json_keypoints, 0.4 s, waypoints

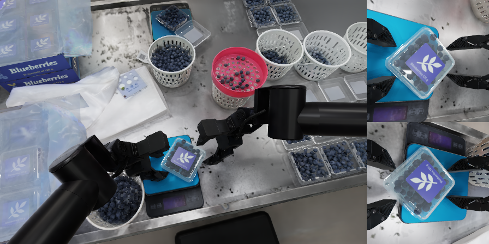R 349 124 57, -4 46 -89, 100 8 0, 57. L 337 267 57, 3 -47 -88, -100 -7 0, 57. Camera 135 249 826, 40 -10 -91, -21 -98 1
{"right": {"points": [352.9, 68.7, 163.8, 310.3, 121.1, 57.4, 387.0, 127.1, 57.5]}, "left": {"points": [332.5, 323.0, 162.8, 298.3, 263.9, 56.9, 375.1, 269.6, 56.9]}}

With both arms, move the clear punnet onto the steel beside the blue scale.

{"right": {"points": [353.0, 68.7, 163.8, 317.4, 121.6, 57.4, 380.6, 126.5, 57.5]}, "left": {"points": [332.6, 323.9, 163.5, 304.6, 265.3, 57.5, 368.9, 270.0, 57.5]}}
